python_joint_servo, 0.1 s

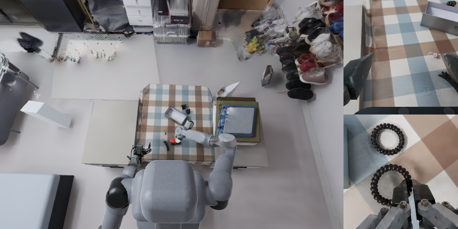R joints -11 65 -70 73 128 14 66, 463 -170 38, 30 -29 -91, -50 -86 11, 9. L joints 111 -73 -27 -124 -9 13 -1, 311 201 230, 82 -15 -55, -17 -99 1, 88. Camera 63 1 1528, 34 0 -94, 3 -100 1
right.servo_j([-0.185, 1.142, -1.230, 1.276, 2.229, 0.241, 1.145])
right.gripper.move(0.009)
left.servo_j([1.938, -1.266, -0.478, -2.165, -0.157, 0.229, -0.021])
left.gripper.move(0.088)

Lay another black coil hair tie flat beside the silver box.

right.servo_j([-0.193, 1.155, -1.228, 1.243, 2.228, 0.233, 1.135])
right.gripper.move(0.000)
